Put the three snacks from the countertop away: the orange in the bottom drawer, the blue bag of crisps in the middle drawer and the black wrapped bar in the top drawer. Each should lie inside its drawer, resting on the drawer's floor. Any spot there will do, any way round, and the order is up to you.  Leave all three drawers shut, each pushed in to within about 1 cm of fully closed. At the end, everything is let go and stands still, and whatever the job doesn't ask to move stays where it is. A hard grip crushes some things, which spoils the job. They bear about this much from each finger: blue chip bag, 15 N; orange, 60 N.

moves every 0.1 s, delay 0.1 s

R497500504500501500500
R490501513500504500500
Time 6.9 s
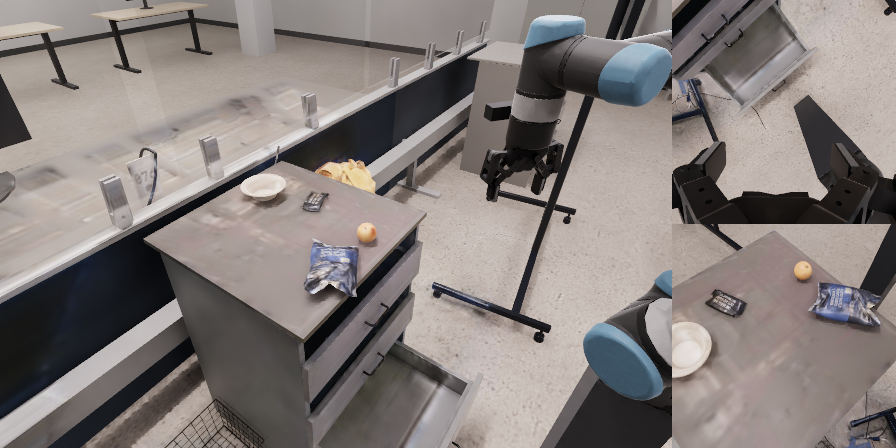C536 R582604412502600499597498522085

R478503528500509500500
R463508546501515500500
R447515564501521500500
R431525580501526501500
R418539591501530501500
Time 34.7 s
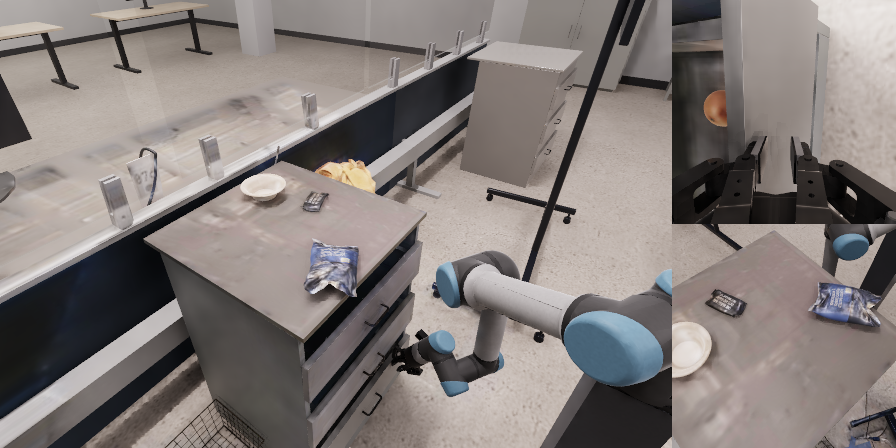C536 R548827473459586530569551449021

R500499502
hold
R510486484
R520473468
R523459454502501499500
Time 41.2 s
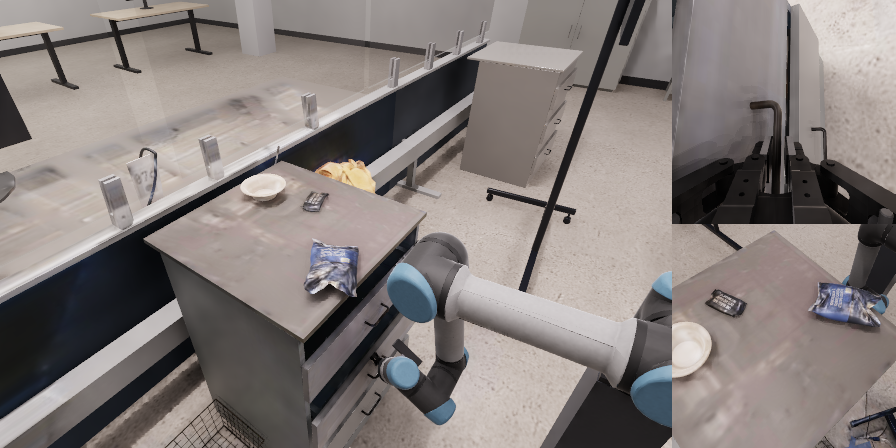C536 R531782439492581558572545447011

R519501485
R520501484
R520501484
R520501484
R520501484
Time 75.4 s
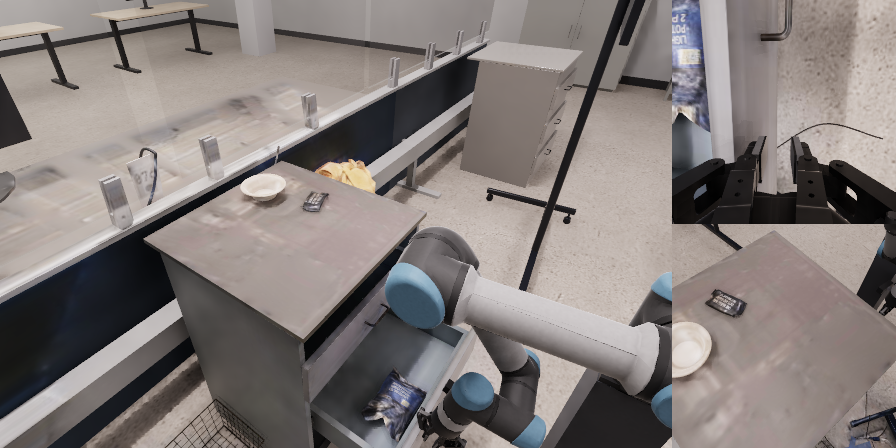C536 R555768377483598512579521442021

R494502505
R493501506
R493501506
R489501509501500501500
R486501511502500502500
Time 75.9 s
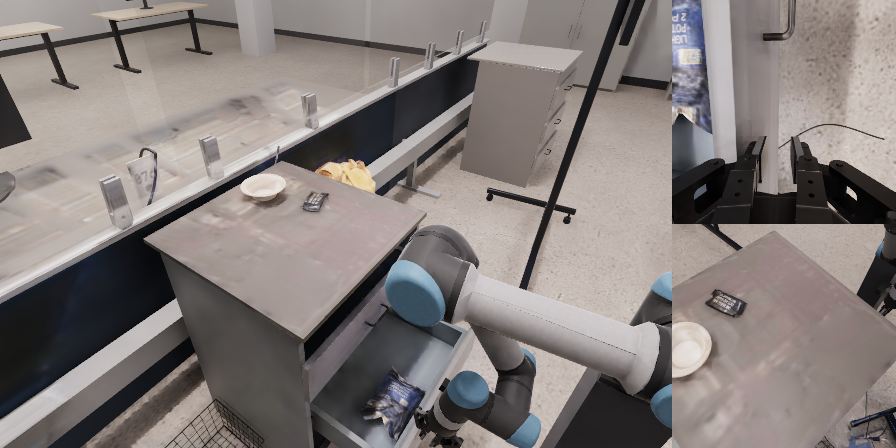C536 R553769378484598512579520442021

R483501513503500503500
R481500515503500504500
R480500516503500504500
R479500516503500504500
R479500516504500505500
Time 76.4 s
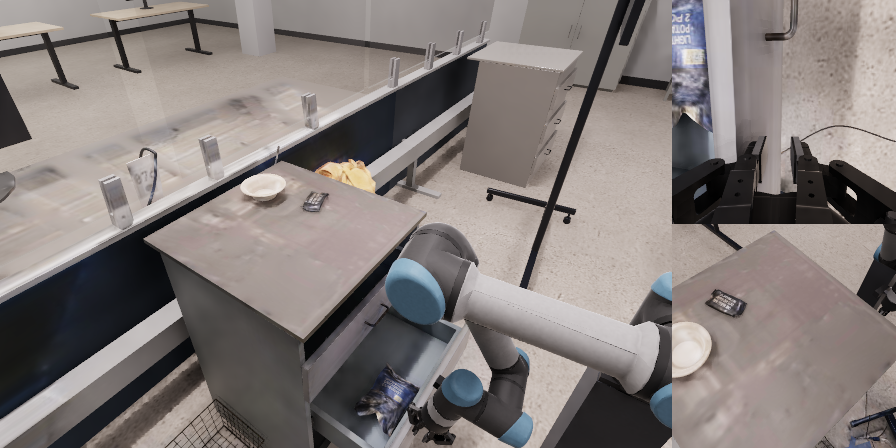C536 R549769381481597514578524442021

R483499513503500504500
R483499513503500504500
R483499514503500504500
R482500515503500504500
R480500516503500504500
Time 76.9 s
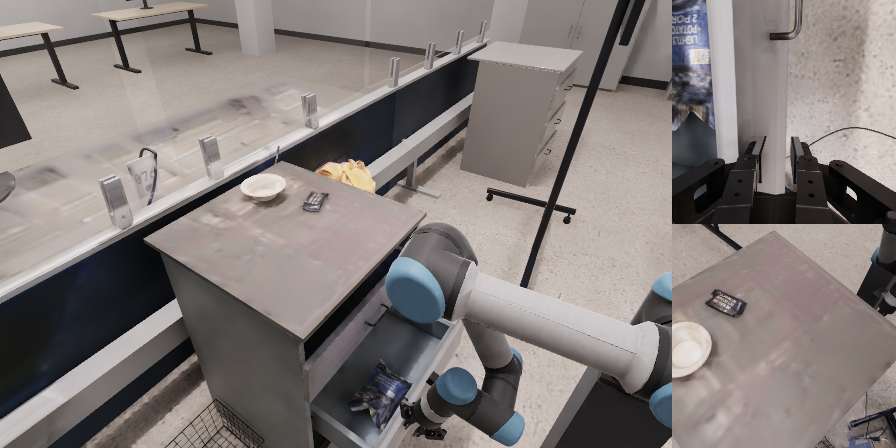C536 R544769385477596517577528443021

R479500517504500505500
R479500517504500505500
R479500517504500505500
R481500516504500505500
R481501515503500504500
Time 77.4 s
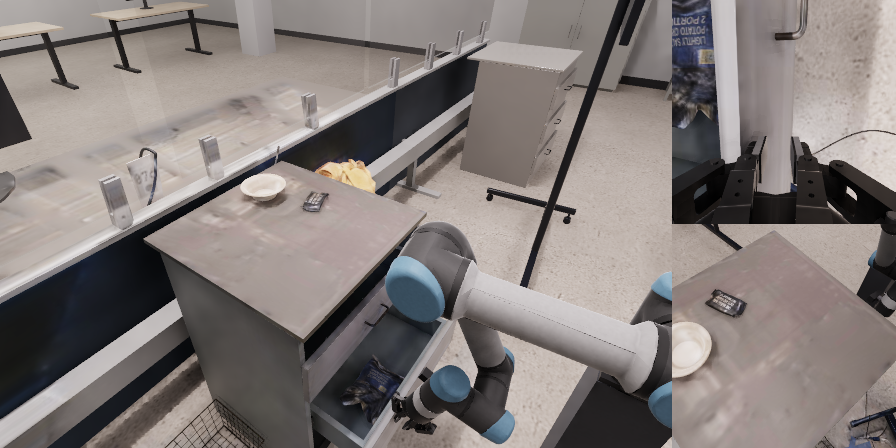C536 R537769390472594520576534445021

R482501515503500504500
R481501515503500504500
R481501516503500504500
R481501516504500505500
R481501516504500505500
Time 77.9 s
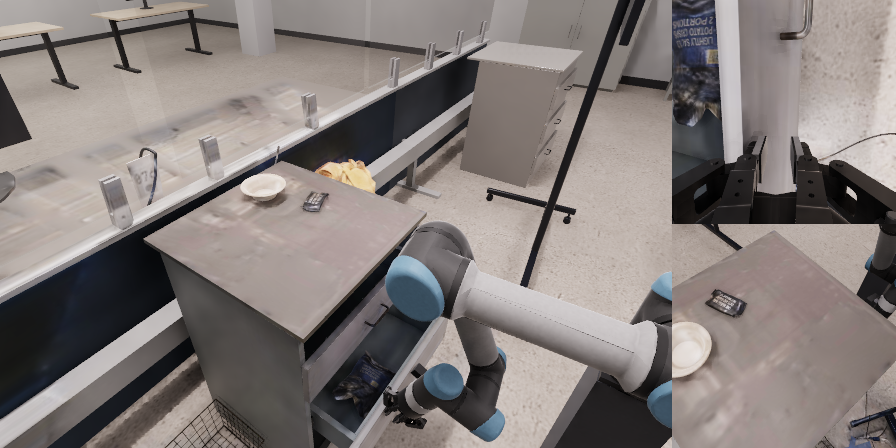C536 R532769394468592523574539446021

R481502516504500505500
R482502515503500504500
R482502515503500504500
R482502515503501503500
R482502515503501503500
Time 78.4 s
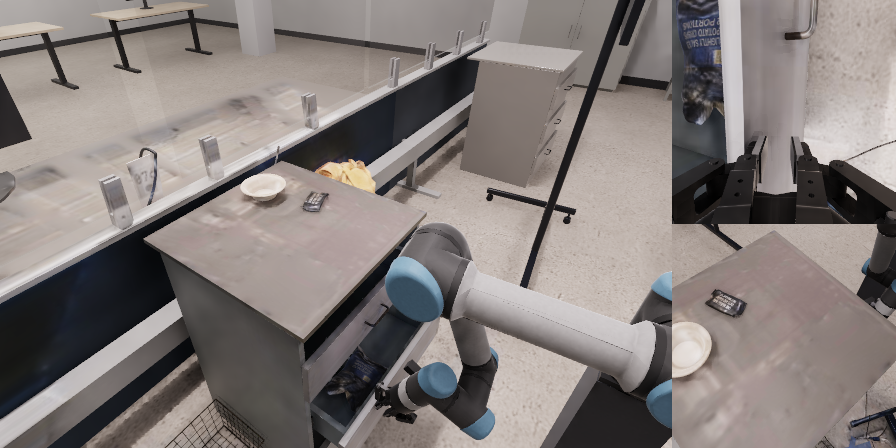C536 R525769399463589527572545447021

R482502515502501503500
R482502515502500503500
R482502515502500503500
R482502515502500503500
R483502514502500503500
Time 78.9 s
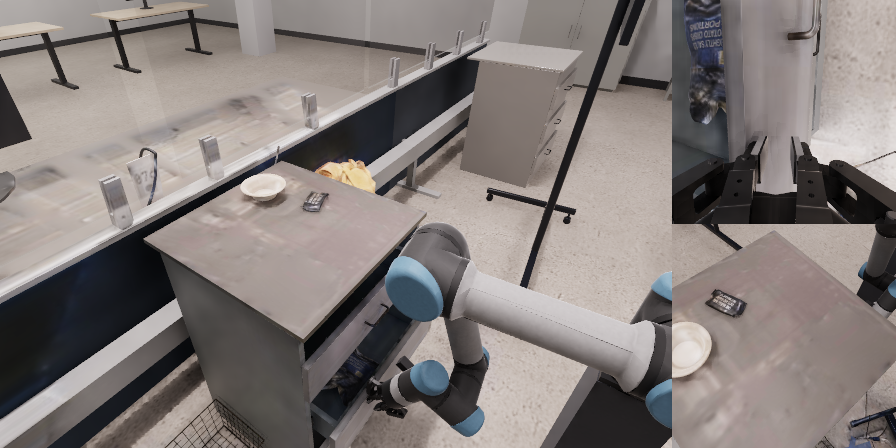C536 R519769403460587529570549448021

R483502514
R483503514
R483503515
R482503515
R482502516
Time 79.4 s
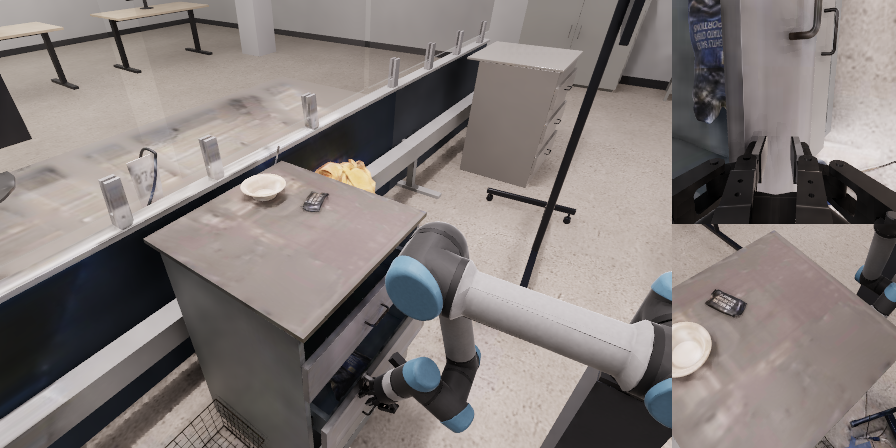C536 R514769407458586530569552449021

R481501516
R480500516
R482500515
R482500514
R483500514
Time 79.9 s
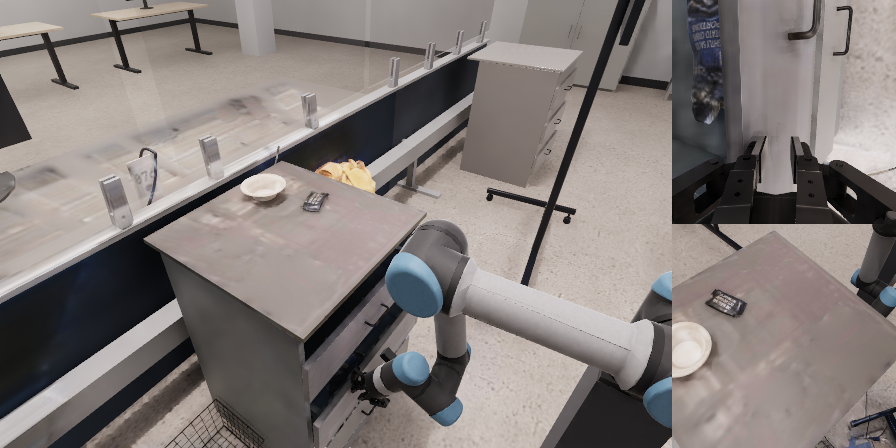C536 R508769411458586530569552449021

R488500511
R491500508
R495500505
R497500503
R499500502
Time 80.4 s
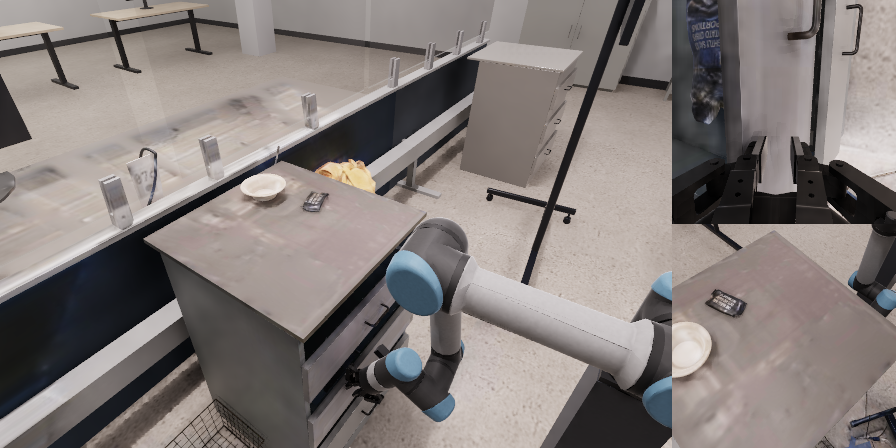C536 R505769414458586530569552449021

R499500502
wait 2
R518486496
R536472490
R550456491502501498500
R558446493503502496500
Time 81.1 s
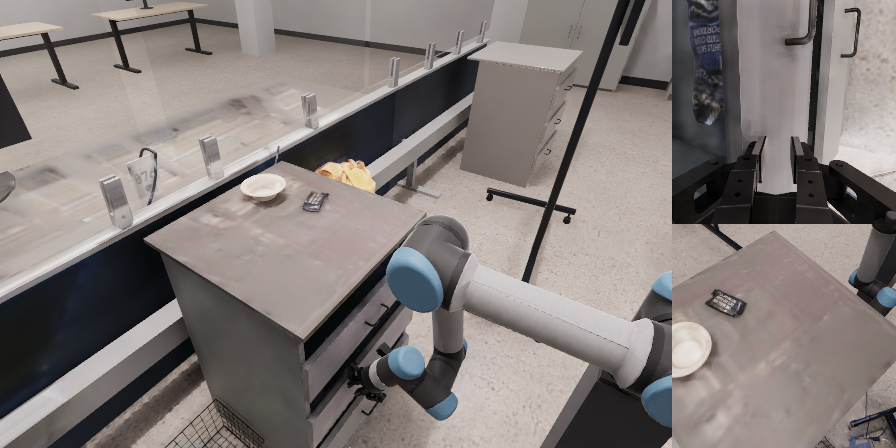C536 R506768414458586530569552449021

R557437506506505493500
R553431518509507490500
R549427530512510487500
R536444526510508490500
R534443530511509488500
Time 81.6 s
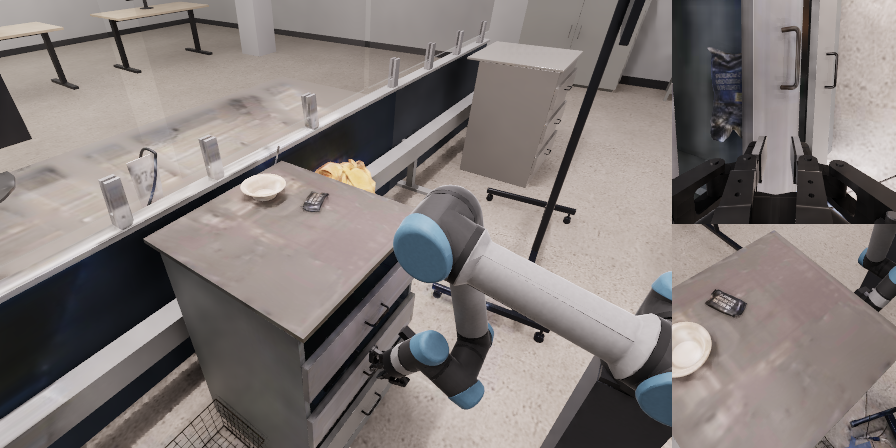C536 R523748417467586539570550449021

R534441533511509488500
R536435538513510486500
R535433539513510486500
R532433539512510486500
R510438539509508489500
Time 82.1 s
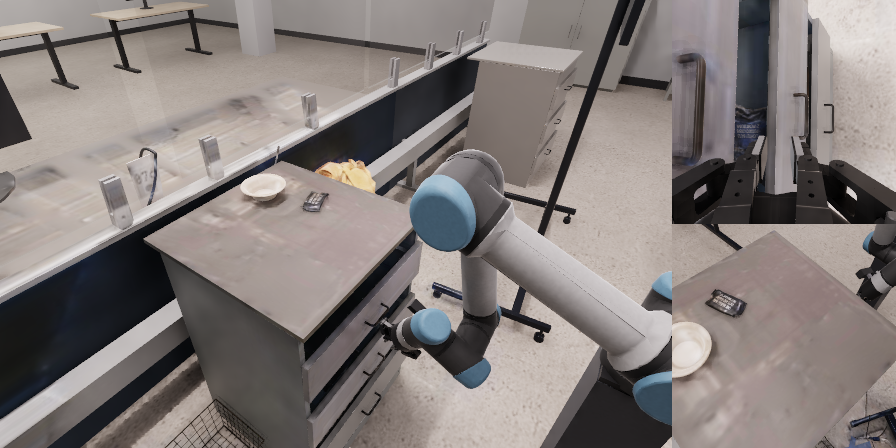C536 R533729428482584552571547448021

R489442538506505492500
R484458529504503495500
R485472519502502498500
R490484510
R495492504
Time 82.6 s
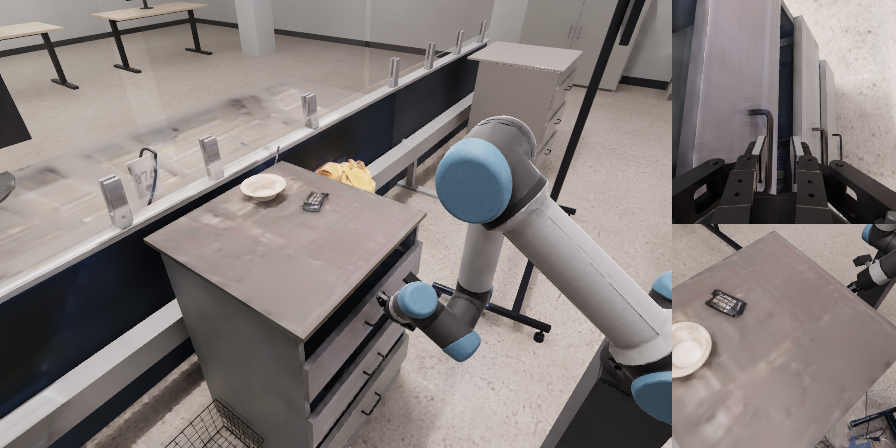C536 R532714438492581558572545447021

R498497501
hold
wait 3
R498506501
R496511502
R494516504
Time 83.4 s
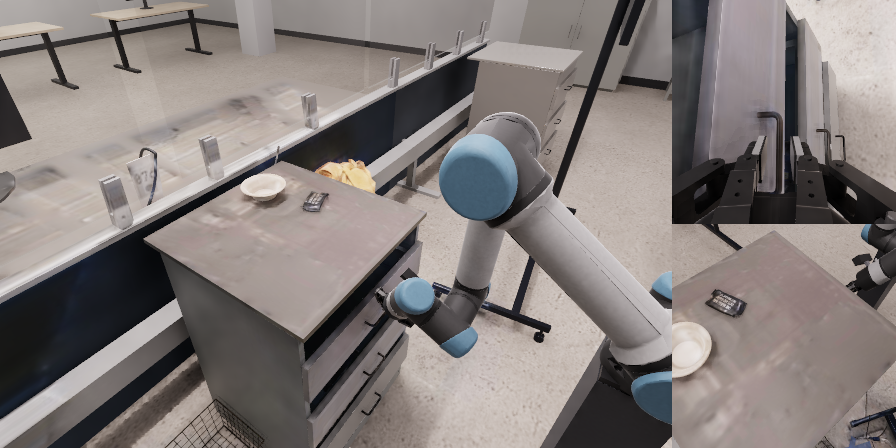C536 R531713439492581558571546447021

R492520505
R492523505
R491524505
R491525505
R492522504
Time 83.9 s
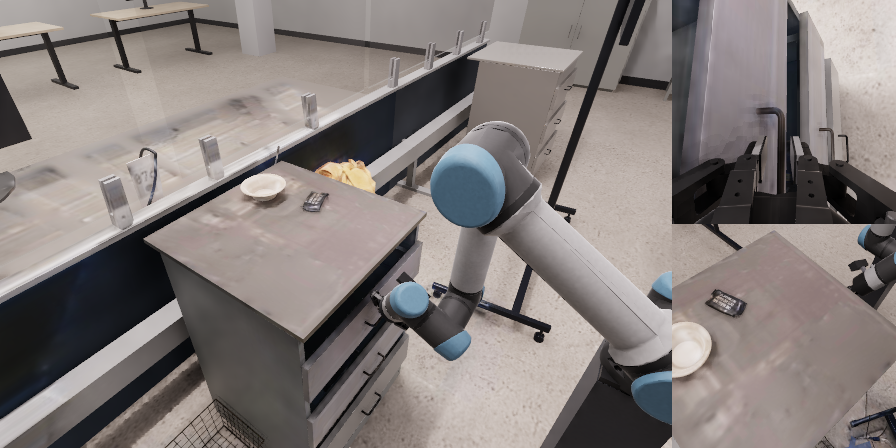C536 R529717441492581559571546447021

R495517503
R497512501
R499508500500499499490
R500506499500499499490
R501504499500499499490
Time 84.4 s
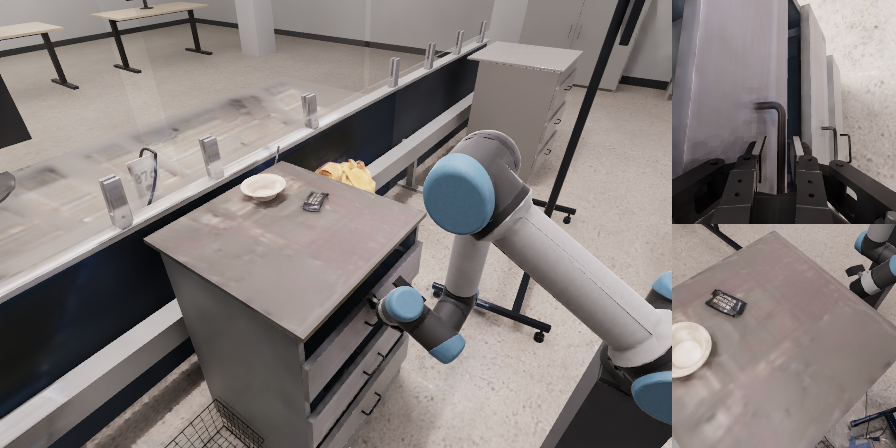C536 R526722442492581559571546447021

R501504499
R501503499
R501502499
hold
hold
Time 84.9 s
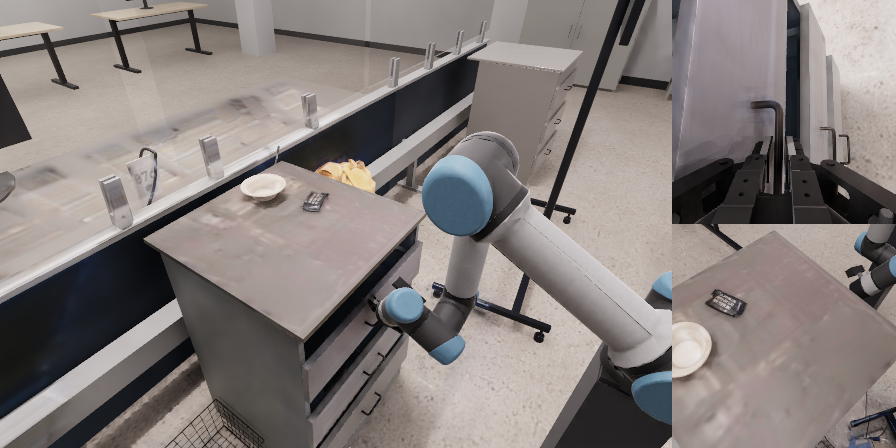C536 R527723442492581558572545447011

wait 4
R505500497
R509500493
R514500490
R517500487
R519500486
R520500485
R520500485
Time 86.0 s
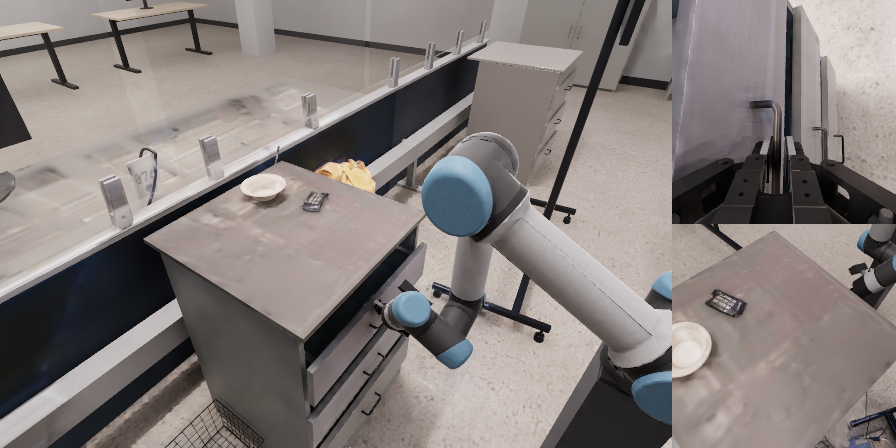C536 R531723439492581559572545448011

R519500486
R519500486
R520501486
R520501485
R521501485
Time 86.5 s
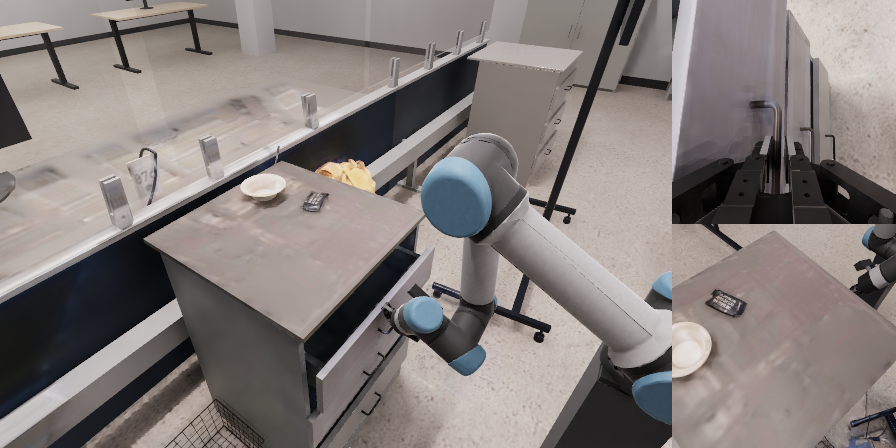C536 R536723435492581559572545448011

R521501485
R521501485
R521501485
R520501485
R520501485
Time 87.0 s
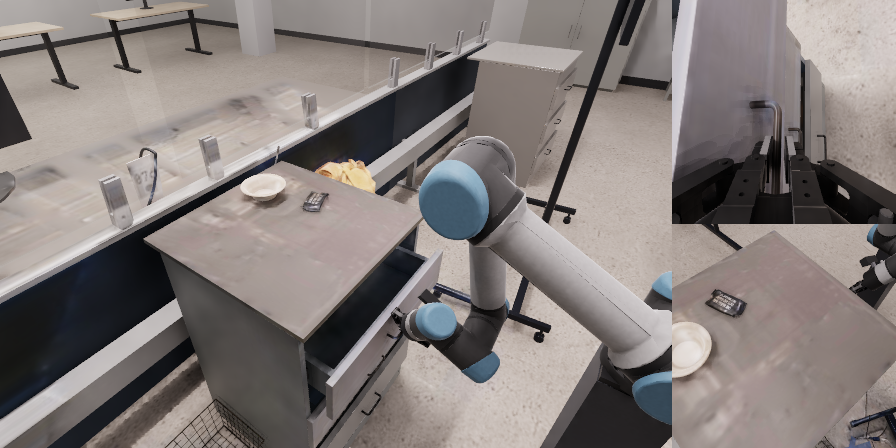C536 R542723430492581559572545448011

R520501485
R521501485
R521501485
R521501485
R521501485
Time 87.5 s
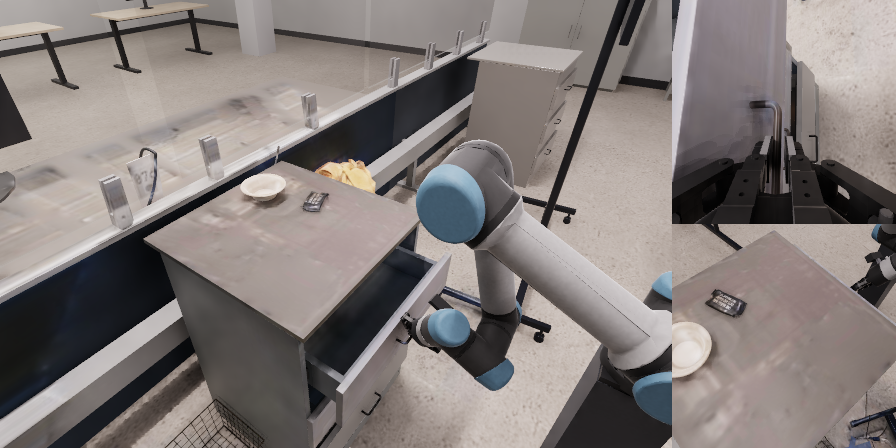C536 R548723426492581559572545448011

R521501484
R520501485
R520500485
R520500485
R521500485
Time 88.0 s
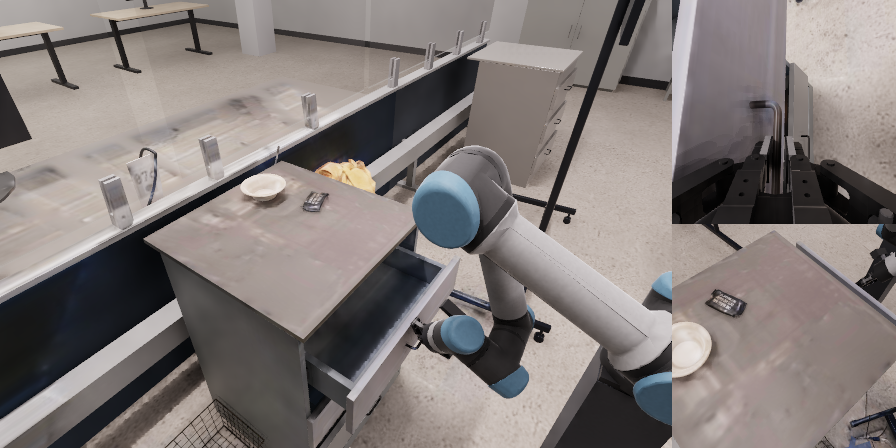C536 R554723422492581559572545448011

R521501485
R521501485
R521501485
R521501485
R520501485
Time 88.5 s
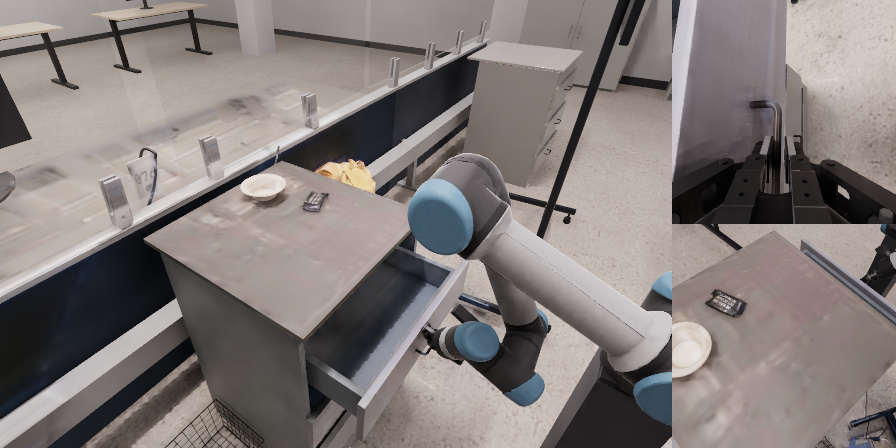C536 R560723417492581559572546448011

R520501485
R520501485
R521501485
R519501487
R514501490
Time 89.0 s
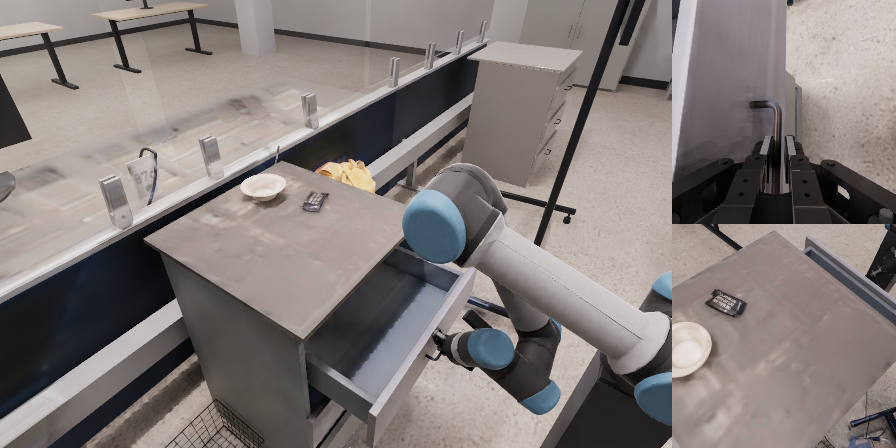C536 R565723413492580559572546448011

R509501493
R505500496500501500510
R503500498500501500510
R502500499500501500510
R502500499499500500510
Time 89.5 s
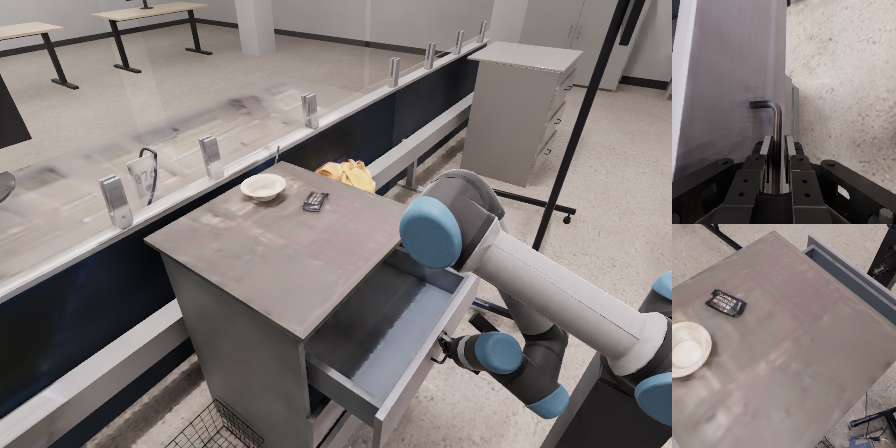C536 R568723411492580559572546448015

hold
hold
hold
hold
hold
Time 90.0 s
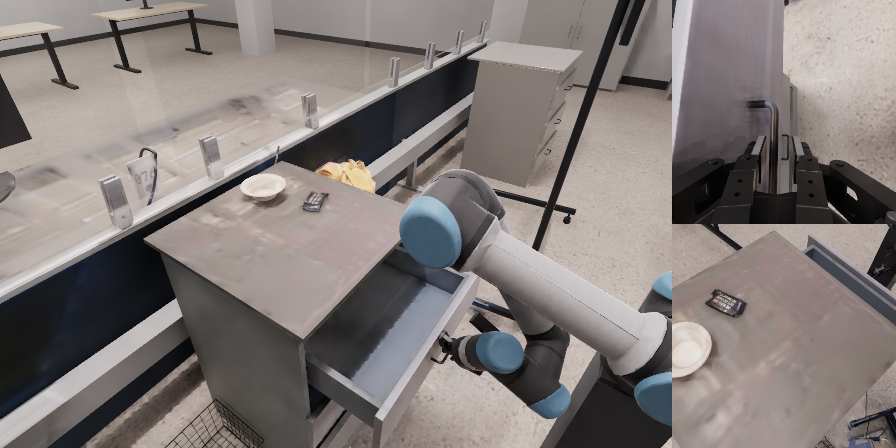C536 R568723411492581558572545447021

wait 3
R504488498506504496500
R508475495512508491500
R506453496512508491500
R503434498511506493500
R497420505505502495500
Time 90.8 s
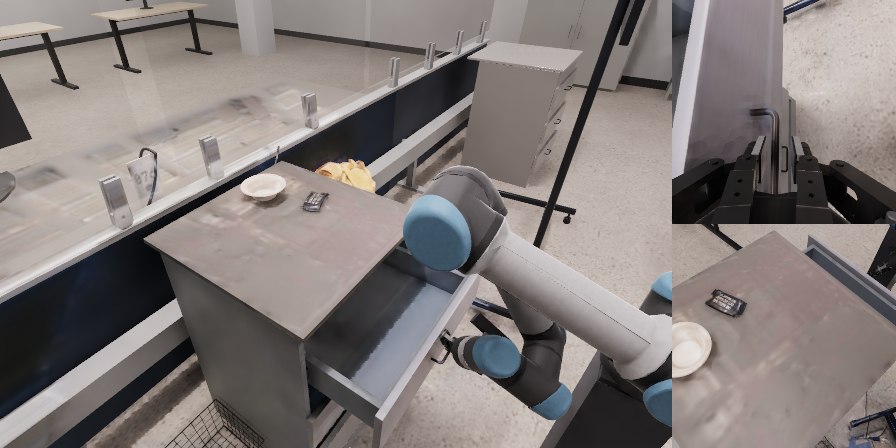C536 R570718410499577563572544447021

R493412510499498496500
R494431509497497497500
R493433516490493496500
R492434522485489494500
R490431528480486493540
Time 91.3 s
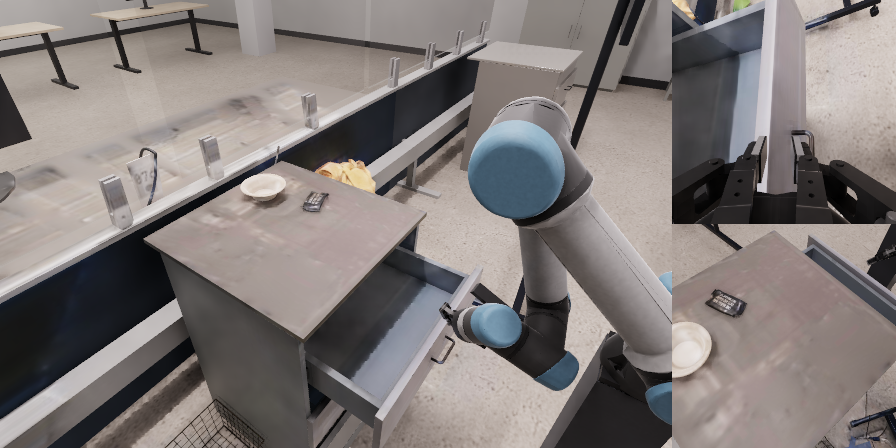C536 R568695413502578563575541447021

R489427532477484492540
R488424534476482492540
R488422535475482492540
R488421535474481492540
R488419536474482492538
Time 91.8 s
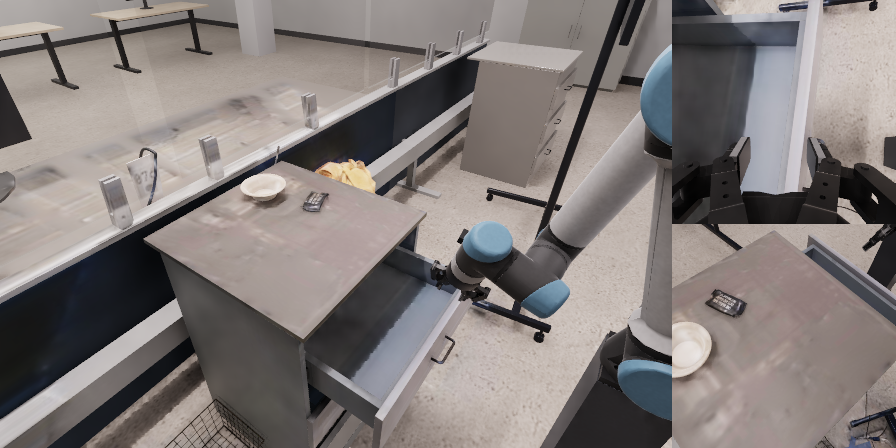C536 R564675423501590543586521453054

R492437527480486494524
R492436527480486494524
R492435527480486494515
R493448522484489495500
R495461516488492497500
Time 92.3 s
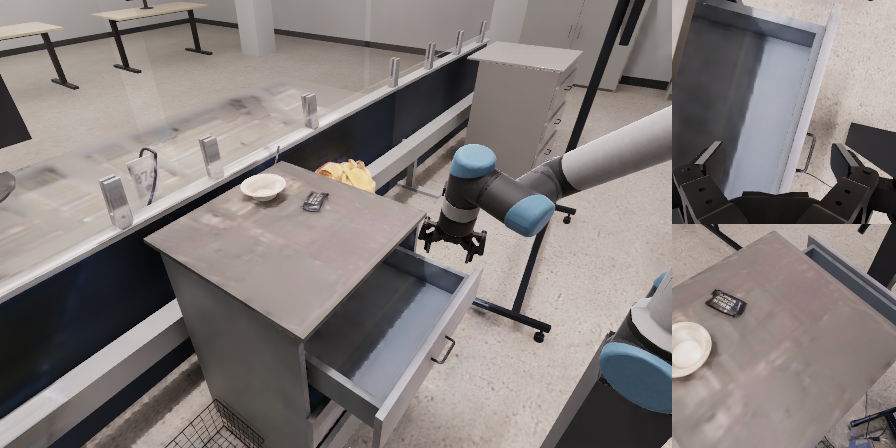C536 R561655432503598521594505465085

R497475510493495498500
R498486505497497499500
R499492503
R499495501
R499496501
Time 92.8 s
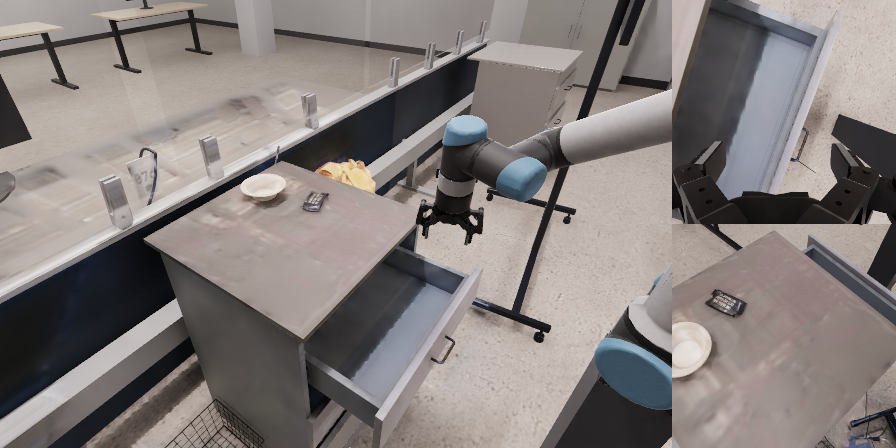C536 R561648435504599513595500470085

R499497501
hold
hold
hold
hold
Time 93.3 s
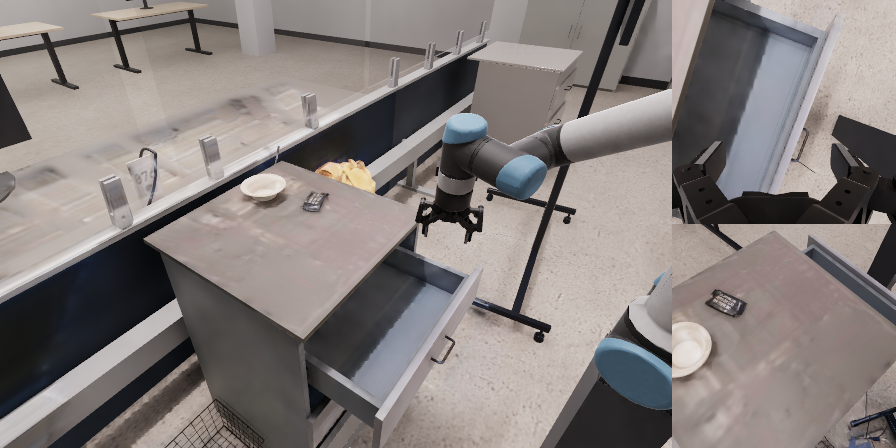C536 R560647435504599513596500471085

hold
R498500501
R494498507
R486495515
R477492526
R467489538
R458487549
R449486559
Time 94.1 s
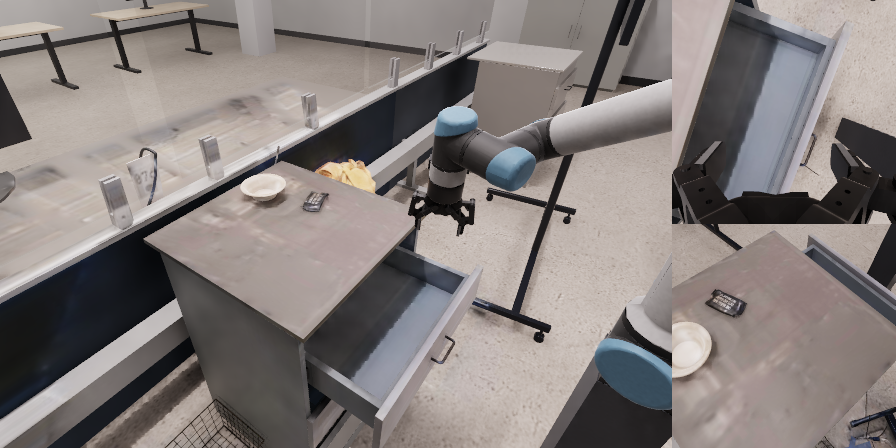C536 R555645441504599514596500471085

R441487567
R433488575
R427492580
R423496584
R420501586
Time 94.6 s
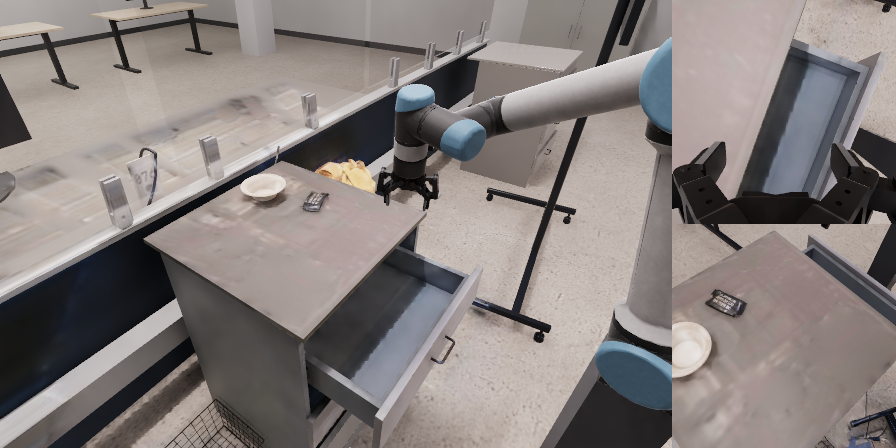C536 R537640462504599514596500471085

R418507586
R417513584
R418520581
R420527577
R423533571
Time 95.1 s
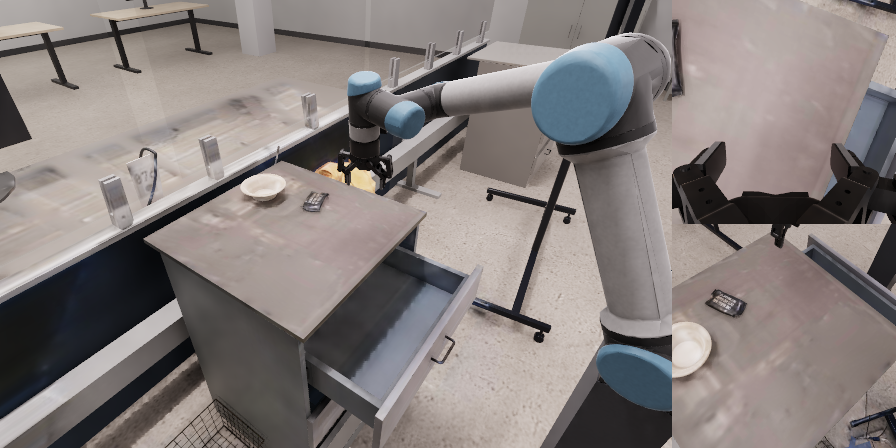C536 R515640486504599514596500471085

R427538565
R433542558
R439546550
R445548543
R452548536
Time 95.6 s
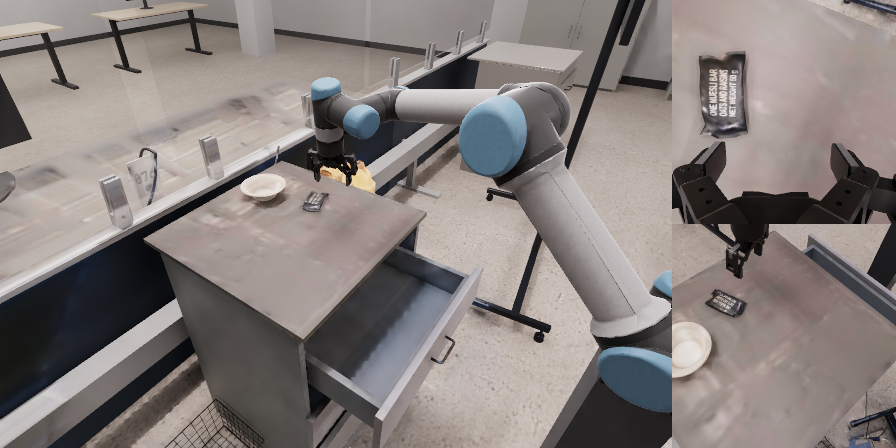C536 R491651508504599514596500471085

R458548529
R465545523
R471542517
R477537512
R483532508
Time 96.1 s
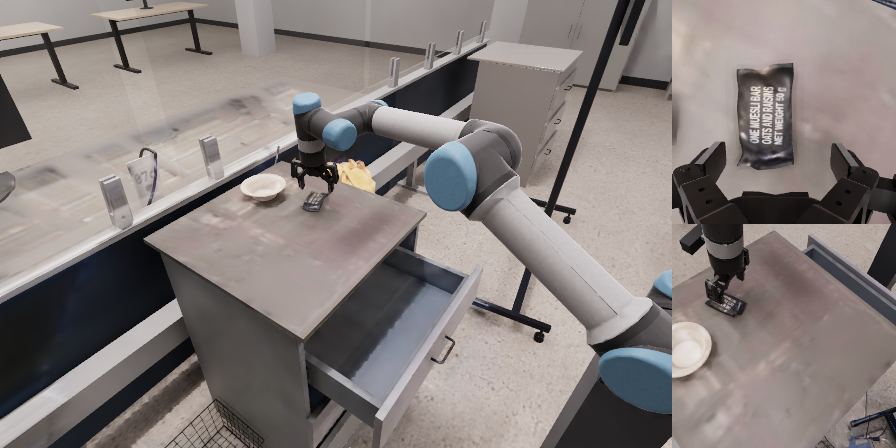C536 R479663517504599514596500471085

R488525504
R493518502
R496513500
R498510499
R499508499
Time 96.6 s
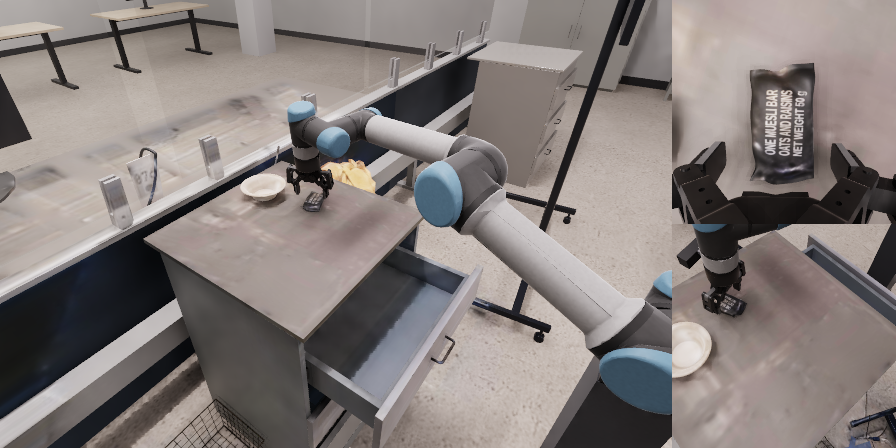C536 R475668519504599514596500471085

R499507498
R500506498
R500504499
R500502499
hold
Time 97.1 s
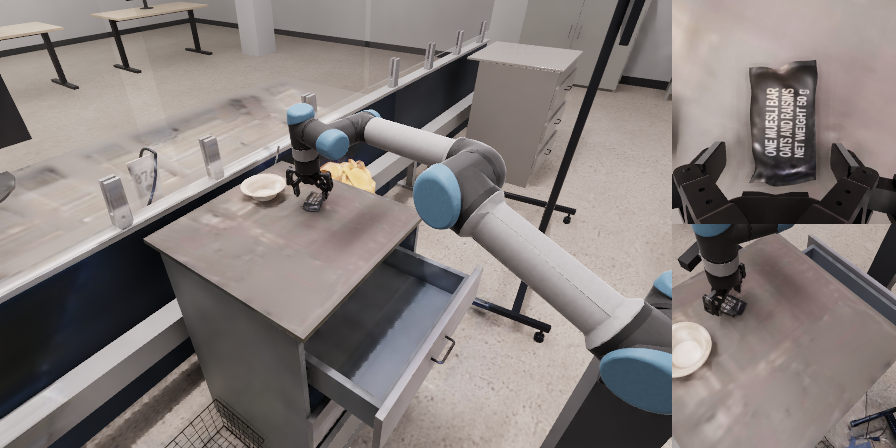C536 R475670519504599514596500471085

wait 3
R502505500
R503511500500499500500
R504516500500498500500
R504512501
R503507501
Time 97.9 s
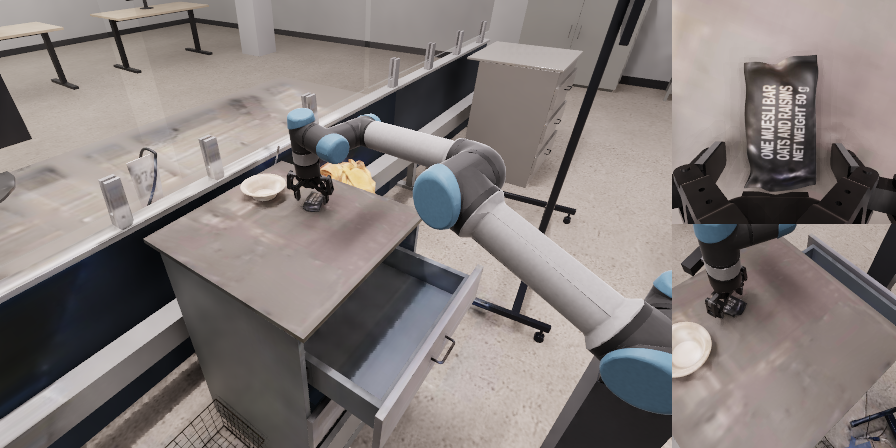C536 R476674518505599513596499471085

R503501502
R502498503
R502495503
R501494503
R501494503
